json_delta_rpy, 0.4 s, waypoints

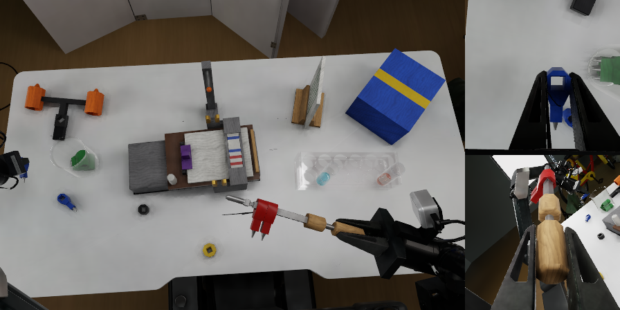R 205 -149 321, 31 93 18, 76 -13 -63, 22. L 421 503 97, 46 -10 -88, 19 -96 21, 22. Camera 159 29 895, 30 -2 -95, -6 -100 0

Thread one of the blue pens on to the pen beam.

{"right": {"position": {"x": 0.2, "y": -0.1, "z": -0.3}, "rotation": {"roll": 0.0, "pitch": 0.1, "yaw": 0.0}, "grip": 0.00}, "left": {"position": {"x": -38.7, "y": -104.0, "z": 72.3}, "rotation": {"roll": -18.4, "pitch": -4.5, "yaw": -0.9}, "grip": 0.00}}
